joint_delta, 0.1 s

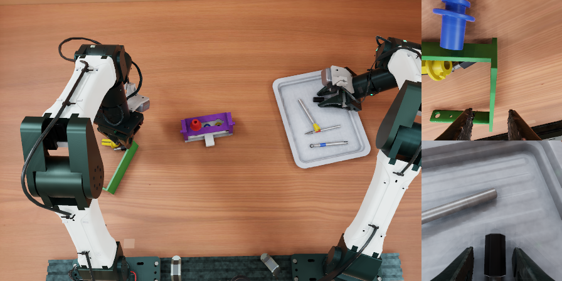R joints -18 144 110 -72 -42 -111, 431 -272 15, 3 70 -71, 100 -5 -1, 28. L joints -3 118 89 -82 -1 23, 299 240 78, -36 4 -93, -41 -91 11, 25. Camera 17 19 892, 33 1 -95, -2 -100 -2

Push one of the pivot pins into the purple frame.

R488495517471503485501 L500500500500500500501
